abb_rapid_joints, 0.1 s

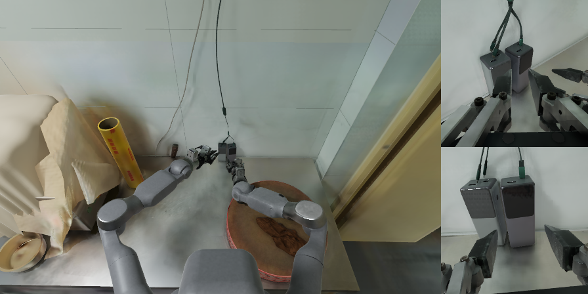R joints -154 -66 98 71 106 11 38, 823 -65 98, 95 11 -30, 12 -99 -1, 57. L joints 148 60 -107 -67 -93 9 3, 805 32 184, 74 -57 -36, -61 -79 0, 20. Camera -65 -1 1121, 70 1 -72, 2 -100 0
T_ROB_R: MoveAbsJ [-154.0,-65.9,98.5,70.6,105.6,10.6,38.4], vmax, fine, tool0;
T_ROB_R: g_MoveTo 57.5;
T_ROB_L: MoveAbsJ [148.4,59.7,-107.5,-66.9,-93.3,8.9,3.0], vmax, fine, tool0;
T_ROB_L: g_MoveTo 20.5;

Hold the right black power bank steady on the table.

T_ROB_R: MoveAbsJ [-153.5,-67.5,96.9,68.5,106.6,11.2,37.6], vmax, fine, tool0;
T_ROB_R: g_MoveTo 57.1;
T_ROB_L: MoveAbsJ [148.7,61.4,-107.5,-64.0,-93.3,8.8,4.3], vmax, fine, tool0;
T_ROB_L: g_MoveTo 19.4;
